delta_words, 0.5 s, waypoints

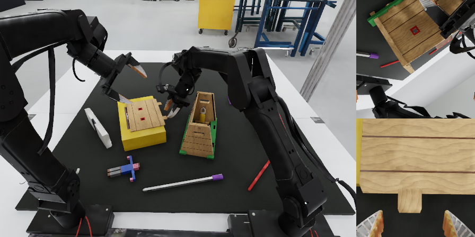R -37 475 600, -49 86 -14, -30 -2 95, 43. L -128 309 507, 70 71 10, 39 -50 77, 90. Camera 563, 0 65 76, 100 0 0

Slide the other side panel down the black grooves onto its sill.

R left 9 down 22 near 4 cw 1 tipright 1 open 1 L right 0 tipaway 0 open 1
